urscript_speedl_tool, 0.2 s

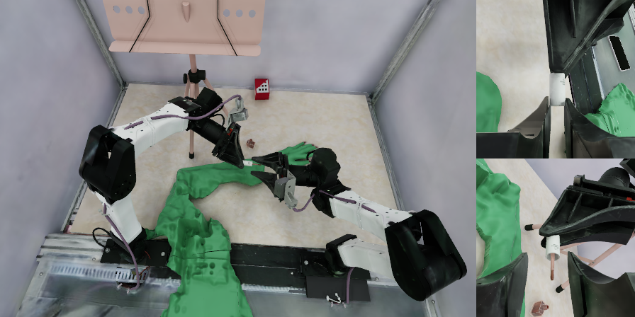R 59 661 378, -99 4 10, 2 -83 56, 42. L 18 662 398, 86 30 -41, -19 -56 -81, 14. Camera 860, 1 85 52, 100 -1 0

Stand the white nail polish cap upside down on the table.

speedl(in_tool([-0.002, 0.000, 0.030, 0.00, 0.00, 0.00]), a=5) # right
rq_move(135) # right
speedl(in_tool([0.000, 0.000, 0.000, 0.00, 0.00, 0.00]), a=5) # left
rq_move(229) # left
